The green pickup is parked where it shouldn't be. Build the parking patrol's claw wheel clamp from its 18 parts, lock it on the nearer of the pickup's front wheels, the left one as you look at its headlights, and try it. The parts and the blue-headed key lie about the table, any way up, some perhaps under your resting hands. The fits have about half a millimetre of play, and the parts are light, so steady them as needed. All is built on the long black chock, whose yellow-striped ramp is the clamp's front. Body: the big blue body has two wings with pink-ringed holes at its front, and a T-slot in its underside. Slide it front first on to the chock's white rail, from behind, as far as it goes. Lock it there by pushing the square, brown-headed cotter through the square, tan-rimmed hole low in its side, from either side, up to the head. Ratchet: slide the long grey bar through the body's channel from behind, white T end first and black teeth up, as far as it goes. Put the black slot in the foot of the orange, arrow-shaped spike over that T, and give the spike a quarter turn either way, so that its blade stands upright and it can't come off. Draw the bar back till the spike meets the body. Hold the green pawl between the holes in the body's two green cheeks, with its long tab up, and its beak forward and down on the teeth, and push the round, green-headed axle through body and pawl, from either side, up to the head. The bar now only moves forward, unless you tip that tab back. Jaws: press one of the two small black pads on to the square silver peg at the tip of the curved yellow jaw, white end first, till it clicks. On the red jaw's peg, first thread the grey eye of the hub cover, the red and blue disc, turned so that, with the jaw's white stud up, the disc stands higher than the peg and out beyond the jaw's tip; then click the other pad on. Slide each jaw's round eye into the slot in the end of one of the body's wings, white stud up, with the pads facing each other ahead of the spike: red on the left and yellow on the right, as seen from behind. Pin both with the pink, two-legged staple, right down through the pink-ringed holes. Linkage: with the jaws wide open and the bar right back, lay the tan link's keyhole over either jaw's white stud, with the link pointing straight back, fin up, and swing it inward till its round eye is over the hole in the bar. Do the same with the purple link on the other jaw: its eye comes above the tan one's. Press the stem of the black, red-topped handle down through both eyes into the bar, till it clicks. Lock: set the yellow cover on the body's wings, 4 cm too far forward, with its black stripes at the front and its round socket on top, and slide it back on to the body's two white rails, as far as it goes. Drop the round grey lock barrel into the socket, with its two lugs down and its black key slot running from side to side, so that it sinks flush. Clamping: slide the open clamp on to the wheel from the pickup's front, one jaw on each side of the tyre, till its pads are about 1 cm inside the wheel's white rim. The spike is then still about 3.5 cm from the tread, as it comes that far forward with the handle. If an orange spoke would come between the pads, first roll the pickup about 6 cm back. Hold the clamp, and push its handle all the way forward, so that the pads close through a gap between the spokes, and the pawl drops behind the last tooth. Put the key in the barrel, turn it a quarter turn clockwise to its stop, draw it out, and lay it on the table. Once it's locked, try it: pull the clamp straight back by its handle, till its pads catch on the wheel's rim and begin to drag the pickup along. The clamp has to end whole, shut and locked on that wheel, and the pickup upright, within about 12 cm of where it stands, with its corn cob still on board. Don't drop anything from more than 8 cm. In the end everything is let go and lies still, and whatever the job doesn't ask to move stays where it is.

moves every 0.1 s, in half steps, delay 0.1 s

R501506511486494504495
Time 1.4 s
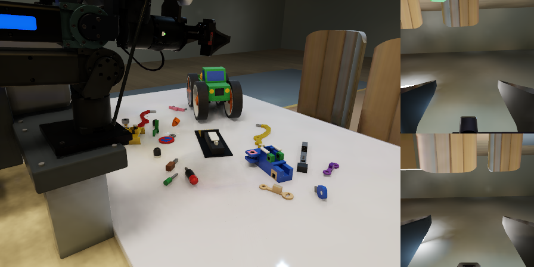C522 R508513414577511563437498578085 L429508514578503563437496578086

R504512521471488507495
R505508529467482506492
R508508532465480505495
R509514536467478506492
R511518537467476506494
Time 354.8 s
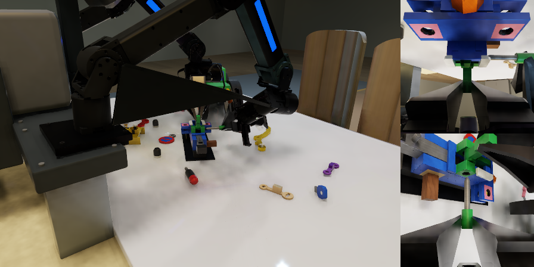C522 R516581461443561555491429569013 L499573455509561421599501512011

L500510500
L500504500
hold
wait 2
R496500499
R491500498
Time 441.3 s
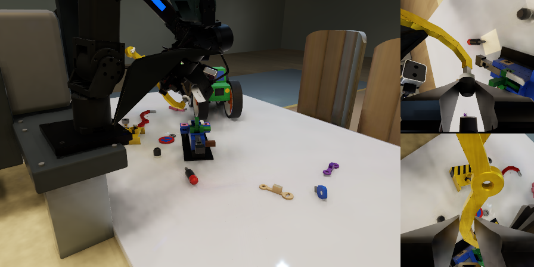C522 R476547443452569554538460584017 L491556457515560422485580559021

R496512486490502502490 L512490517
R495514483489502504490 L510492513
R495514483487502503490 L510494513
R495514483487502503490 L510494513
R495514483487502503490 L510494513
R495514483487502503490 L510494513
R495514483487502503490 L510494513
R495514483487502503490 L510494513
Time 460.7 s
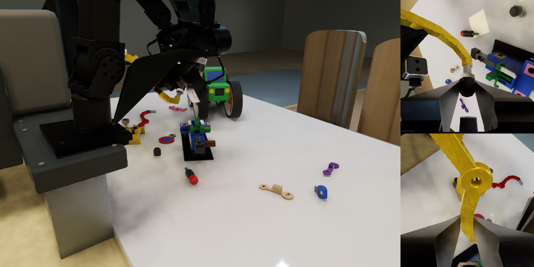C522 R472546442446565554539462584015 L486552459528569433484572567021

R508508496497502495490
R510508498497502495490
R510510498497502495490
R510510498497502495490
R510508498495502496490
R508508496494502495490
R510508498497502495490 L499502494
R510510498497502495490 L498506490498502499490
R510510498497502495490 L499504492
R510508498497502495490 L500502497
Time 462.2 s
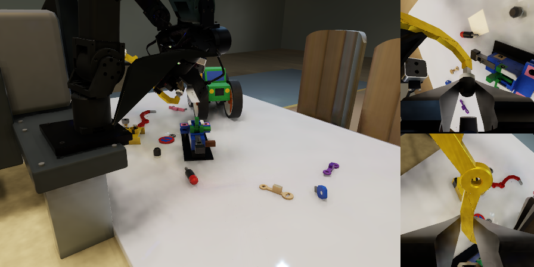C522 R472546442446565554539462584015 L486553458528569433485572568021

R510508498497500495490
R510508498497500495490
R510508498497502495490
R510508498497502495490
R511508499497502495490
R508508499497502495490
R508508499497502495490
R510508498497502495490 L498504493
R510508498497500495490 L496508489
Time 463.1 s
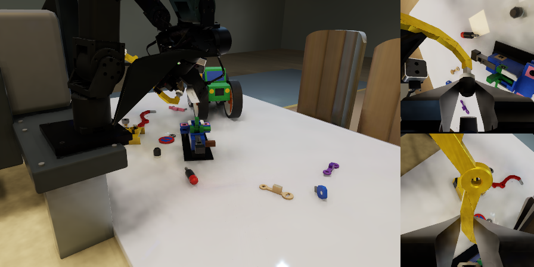C522 R472546442446565554540463584015 L486553458528568433485572568021

R510508498497500495490 L496506492
R510506500498500493490 L496506492
R512504504501500493490 L496508489
R512504504501500493490 L496508489
R511502506502500494490 L494508488
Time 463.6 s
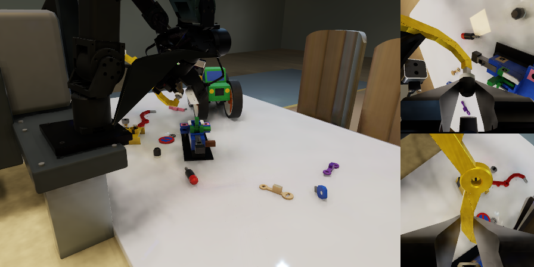C522 R472547441446566552540466585015 L486554457529568432486573567021

R511500509502500494490 L493510487
R511500509505500494490 L493510487
R511498512508500493490 L495506491
R513496513508500493490 L495504493
R513496513508500493490 L495502493
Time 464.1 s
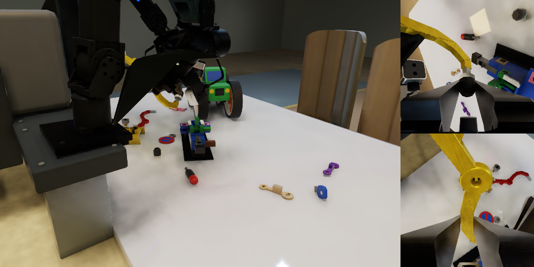C522 R471547440446567550540468586015 L486555456530568433486573567021

R513496513508500493490 L495502493
R513496513508500493490 L495502493
R513496513508500493490 L495504493
R513496513508500493490 L495504493
R513496513507500495490 L495502493
R508496512507500495490 L492502494
R507496511505500497490 L492502494
R507496511505500497490 L491502492
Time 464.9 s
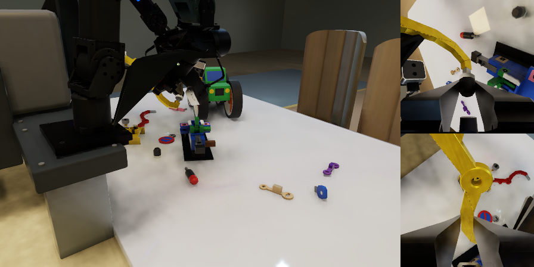C522 R472547440447567551540467586015 L486555456530568433487572568021

R508496509505500497490 L491502492
R508496509505500497490 L492502491
R508496509505500497490 L492502491
R508496509505500497490 L491502492
R508496509505500497490 L491502492
R507496508505500497490 L489502491
R507496508 L490502490496502505490
R505496507 L489504488496502505490
R503496505 L487504487496502505490
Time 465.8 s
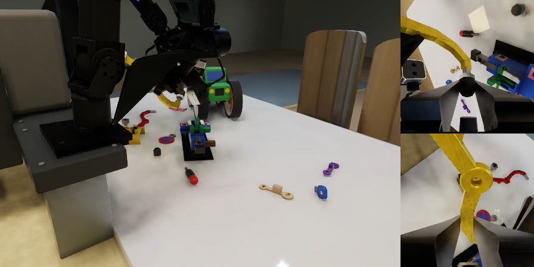C522 R472547441447567552540466585015 L487555456531568434487572568021

R503496505 L487504487497502507490
R501496506 L486504489497502507490
R501496506 L484504487497502507490
R502496504 L484504487497502507490
R502496504 L484504487497502507490
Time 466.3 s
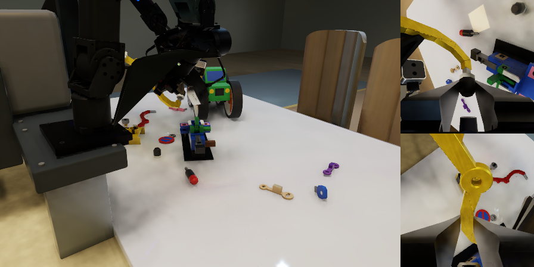C522 R473547441448568552540466585015 L487555456531568434487572568021

R502496504 L484504487497502507490
R502496504 L484504487497502507490
R502496504 L484504487497502507490
R502496504 L486504489497502507490
R502496504 L487502487495502506490
R503496505 L490502490
R503498505 L490502490
R503498505 L490502490
R503498505 L490502490
R503498505 L492500488
R503498505 L493500489
R503498505 L493500489
R503498505 L493500489
R503498505 L493500489
R503498505 L493500489
R503498505 L495504491489498501490
R503498505 L496506489482496501490
R503498505 L496506489481500505490
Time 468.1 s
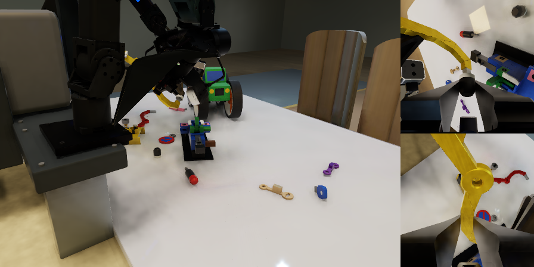C522 R472547441447568551540466585015 L486556456532567433486574566021

R503496505 L498504490484506507490
R501496506 L495504491495510509490
L495502493505512504490
L495502493510504498490
L495502493511498493490
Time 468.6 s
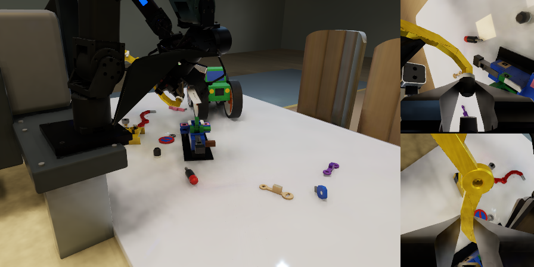C522 R473547442448567553539464585015 L486557455527565429485576563021

L496504492502494494490
L499504492493492497490
L500502490489498501490
L499500492489506507490
L498500493496506505490
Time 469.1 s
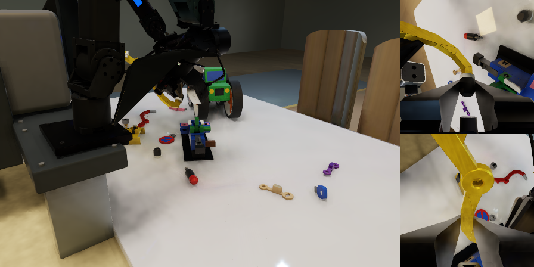C522 R473547441448568552539465585015 L486557455531564429484577562021

L495500493503504500490
L497500495
L497500495
L498502493
L498502493
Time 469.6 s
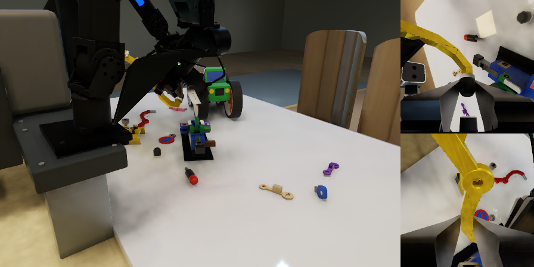C522 R473547442448567552539464585015 L486557455529564429484576562021

L498502493
L498502493
L498502493
L498502493
L498502493
L498502493
L498502493
L498500493
L498502493
L500500497
L502496501
L502496504501502498490
L502494507501500496490
L502496507
R501502496 L503496505
R501504496 L503498503
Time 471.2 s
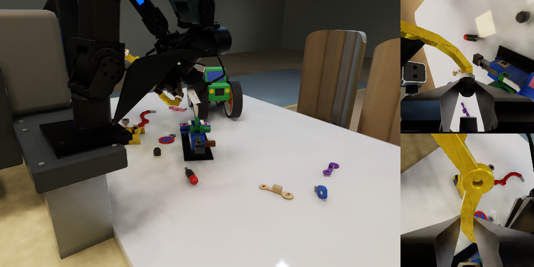C522 R473547442447566553540463584015 L486556456529564429484576563021

R501504496 L503498503
R501504496 L503498503
R501504496 L503498503
R501504496 L503498503
R501504496 L503498503
R501504496 L503498503
R501504496 L503500503
R501504496
R501504496
R499504494
R499504494 L502500501501500498514
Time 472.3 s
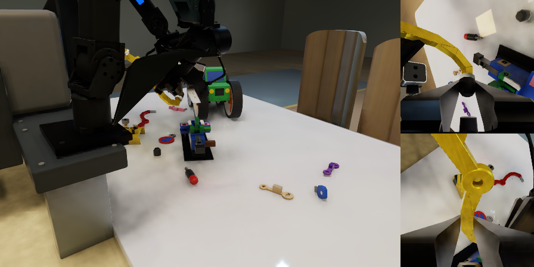C522 R473546442447566554540463584015 L486556456530564429485576563021

R499504494 L502500501501500498512
R498508490494500501490 L505500504501498498507
R489522473482502506490 L513500516505496497500
R489520476483502505490 L515500517505496497500
R489520476483502505490 L515500520507496495500
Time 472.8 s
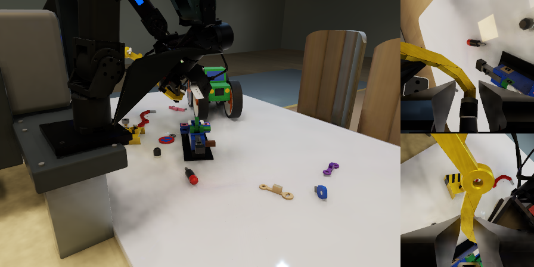C522 R474544445449564558538456582015 L484556453527563427485578561031

R489520476483502505490 L515500520507496495500
R489520476483502505490 L515500520507496495500
R489520476483502505490 L516500518507496495500
R487520474483502505490 L516500518507494495500
R491516480485502503490 L518498519507494495500
R494510488490500502490 L518498519507494495500
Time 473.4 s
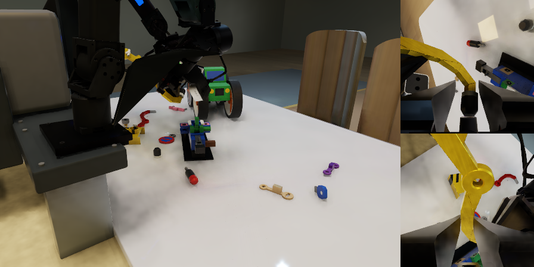C522 R474546444448565556538459583015 L484556453527563427484578561031

R498508490492500501490 L518498519507496495500
R498506490493502502490 L518498519507496495500
R498506493494502501490 L516498521508496493500
R498506493494500501490 L516498521508494493500
R496506492494500501490 L518498519508494493500
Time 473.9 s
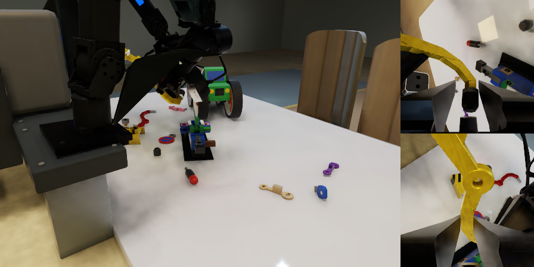C522 R473546443448566555538461584015 L483556453526563427484578561031

R496506492493502502490 L519498521508494493500
R498506493494502501490 L519496521508494493500
R499506492494500501490 L519496521508494493500
R498506490494500501490 L519496521508496493500
R498506493494500501490 L519498521508496493500
R498506493494500501490 L519496521508496493500
R498506493494502501490 L519498521508494493500
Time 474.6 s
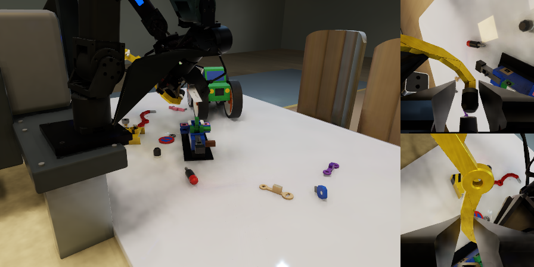C522 R473546443448566555538461584015 L483556453526563427484578561031

R498506493494502501490 L518498522508494493500
R522518502496496489490 L511478537508494493500
R545530511499492476490 L504458552507494495500
R558536514500490469490 L496458572515488494500
R557536512500490469490 L489468581521482494500
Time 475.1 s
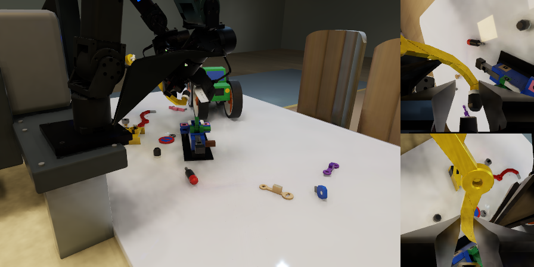C522 R478549445452569554532457584015 L482552457528563428483577561031

R551534510498490470490 L487480582524480496500
R552534509497490472490 L485486586527478496500
R556534510498488470490 L480486589528478497500
R555534508497488472490 L481486587528478497500
R556534507495490471490 L478488585530476498500
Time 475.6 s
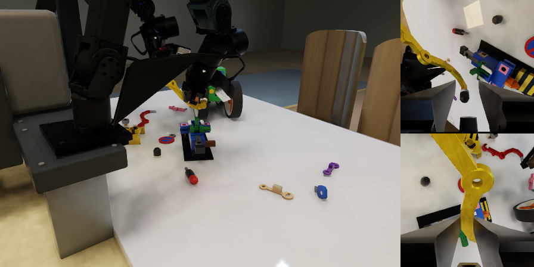C522 R491555449464577552515449585015 L475547472536572441475569568031

R559536507495490471490 L471490584530476498500
R556534507495490471490 L473490584530476498500
R559536507495488471490 L471490584530476498500
R563538505494488469490 L463490584531474500500
R560536502493490471490 L466490580528476500500
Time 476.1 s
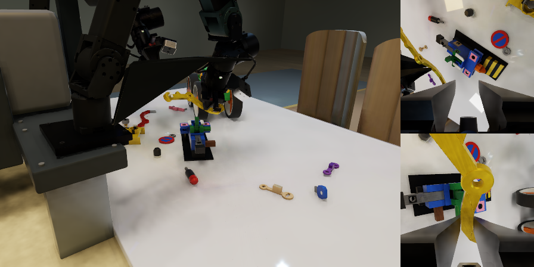C522 R504562453477584550496448585015 L465545486542581459463557573031

R560536502493490471490 L463490578528476500500
R566536502491488470490 L456490577530474501500
R561534501493488471490 L459490573529474503500
R561536498490488471490 L457490573529474503500
R565538499488490470490 L448492574529472503500
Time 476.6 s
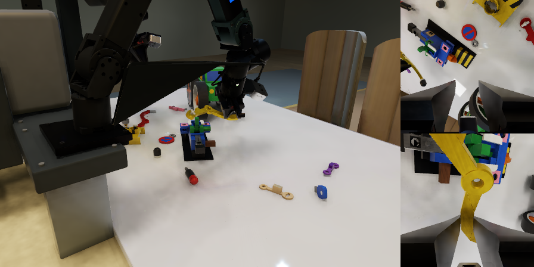C522 R518570455491588546477453585015 L454544497545587479449544574031

R561536498490490471490 L452492569527474504500
R563536495490490471490 L450492565529474505500
R566538494488488470490 L443492564529472505500
R562534493487490472490 L447492563527474504500
R563534492485490470490 L444492560526474506500
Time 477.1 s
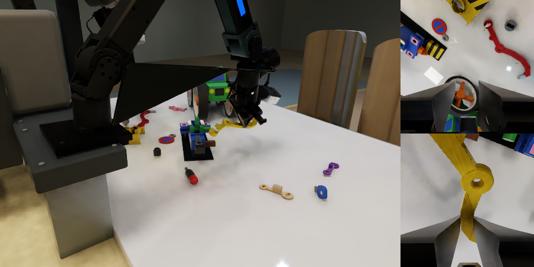C522 R532577456505591542460464584015 L440545506542591499435531570031

R566538492485490470490 L437492559528472507500
R560534489486492473490 L443492554528474507500
R557532487485492475490 L455492546523478506500
R555530486485494475490 L464490541522480505500
R550528486485494477490 L470490540520482504500
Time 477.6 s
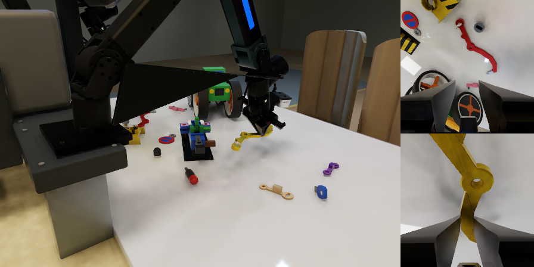C522 R546584455520591536447479582015 L428545512536592515425520563031

R540524489487496482490 L474490538519484502500
R526516490492498488490 L485488534514488501500
R522514489492500491490 L495486532513490500500
R522516489490500490490 L499484530511492499500
R523516488490500490490 L499484530513492497500
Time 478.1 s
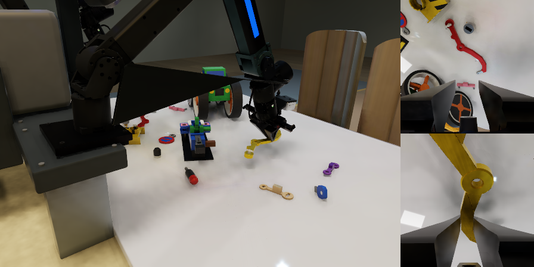C522 R552587454527591533441489580015 L424546513533592519421516560031

R520514488492500491490 L500484528513492497500
R520514488492500491490 L500484528514494499500
R520514488492500491490 L500486528513494500500
R519514489492502491490 L500486528511492499500
R516512490492502494490 L500486528511492499500
